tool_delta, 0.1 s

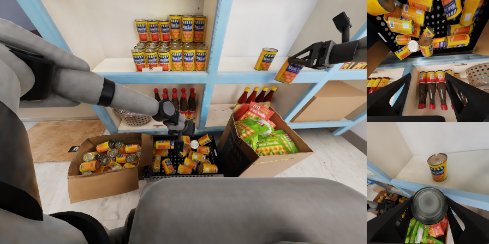R 432 150 478, -48 46 75, 88 26 40, 64. L 2 467 383, 7 91 41, -99 3 12, 75. Base. Camera 234, 1 72 70, 100 -1 0

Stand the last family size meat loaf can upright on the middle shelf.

R510519487498501493459 L502506511504505495499 B500500500
